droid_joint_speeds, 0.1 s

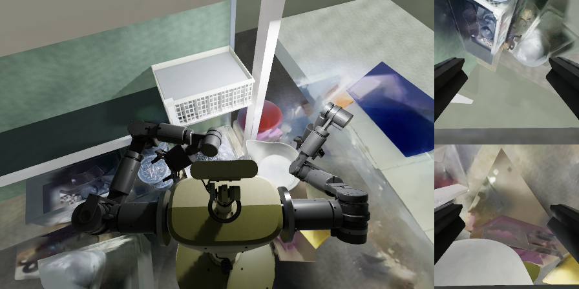R joints -55 95 119 -111 -35 138 -5, 394 -429 280, -6 -2 -100, -69 -73 6, 78. L joints -8 106 0 -87 -119 133 -65, 247 279 426, -11 74 -66, -74 -51 -44, 78. Camera -185 8 1387, 50 1 -86, -1 -100 -2

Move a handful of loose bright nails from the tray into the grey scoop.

[0.00, 0.00, 0.00, 0.00, 0.00, 0.00, 0.00, 0.00, 0.05, 0.08, -0.01, 0.05, 0.02, 0.02, 0.01, 0.00]
